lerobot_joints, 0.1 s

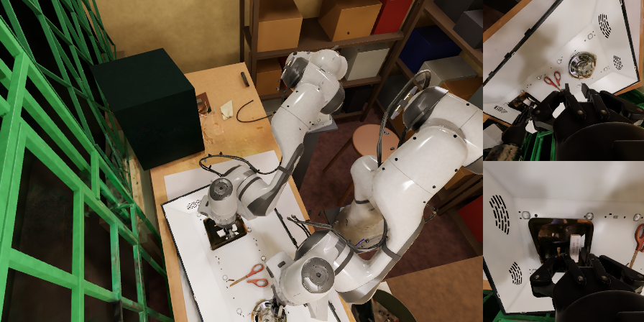R joints 71 51 -33 -81 30 123 18, 498 223 73, 0 0 -100, -22 98 0, 37. L joints 12 -15 17 -151 -6 143 57, 396 499 194, 16 -7 -99, 42 91 0, 38. Camera 522 613 1147, -11 -54 -84, -98 21 0
{"right_j1.pos": 70.8, "right_j2.pos": 51.2, "right_j3.pos": -32.5, "right_j4.pos": -80.7, "right_j5.pos": 29.9, "right_j6.pos": 123.0, "right_j7.pos": 17.6, "right_grip.pos": 41, "left_j1.pos": 12.0, "left_j2.pos": -14.6, "left_j3.pos": 17.1, "left_j4.pos": -150.8, "left_j5.pos": -6.3, "left_j6.pos": 142.7, "left_j7.pos": 57.3, "left_grip.pos": 43}

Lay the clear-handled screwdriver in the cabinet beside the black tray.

{"right_j1.pos": 74.1, "right_j2.pos": 43.7, "right_j3.pos": -35.6, "right_j4.pos": -88.6, "right_j5.pos": 28.5, "right_j6.pos": 124.4, "right_j7.pos": 14.6, "right_grip.pos": 41, "left_j1.pos": 12.0, "left_j2.pos": -14.6, "left_j3.pos": 17.1, "left_j4.pos": -150.8, "left_j5.pos": -6.3, "left_j6.pos": 142.7, "left_j7.pos": 57.3, "left_grip.pos": 43}
